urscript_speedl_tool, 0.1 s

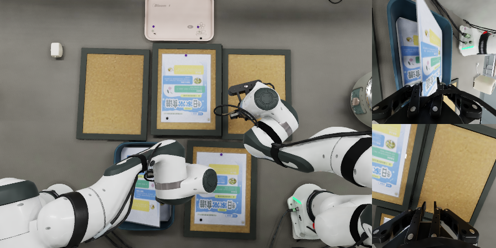R 235 1177 148, 0 100 0, 97 0 25, 27. L -123 1140 -80, -56 83 1, -83 -56 0, 40. Camera 1267, 0 100 9, 100 0 0

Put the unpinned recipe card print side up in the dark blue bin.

speedl(in_tool([0.000, 0.000, 0.000, 0.00, 0.00, 0.00]), a=5) # right
rq_move(180) # right
speedl(in_tool([-0.002, -0.069, 0.042, 0.00, 0.00, 0.00]), a=5) # left
rq_move(140) # left
